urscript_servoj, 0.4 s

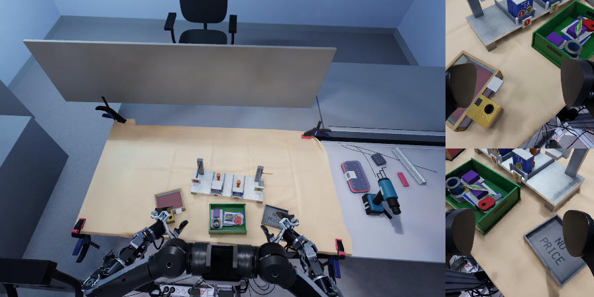R joints -42 50 12 115 38 27 0, 219 -205 157, 70 62 -35, 66 -75 -1, 89. L joints 55 -64 -15 118 -42 -16 -7, 219 208 156, 71 -61 -35, -65 -76 1, 89. Camera -143 1 1255, 55 2 -83, 5 -100 1
servoj([-0.7350, 0.8756, 0.2027, 2.0049, 0.6612, 0.4774, -0.0080]) # right
rq_move(0) # right
servoj([0.9615, -1.1227, -0.2691, 2.0650, -0.7370, -0.2779, -0.1155]) # left
rq_move(0) # left

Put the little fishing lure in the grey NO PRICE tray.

servoj([-0.6780, 0.9272, 0.1406, 1.9798, 0.6755, 0.4523, 0.0248]) # right
servoj([0.8671, -1.1426, -0.2319, 2.0448, -0.7543, -0.3065, -0.0981]) # left
